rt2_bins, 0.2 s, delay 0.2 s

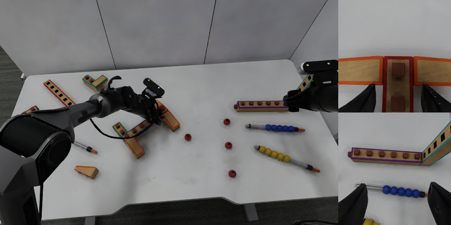R 335 -365 218, 61 -9 -79, -1 -99 11, 61. L 417 40 55, 31 -41 -86, -79 -61 0, 45. Camera -3 8 704, 54 -2 -84, -5 -100 -1

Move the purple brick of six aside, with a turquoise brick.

0 152 119 118 101 156 173 97 124 134 141 129 130 127 139
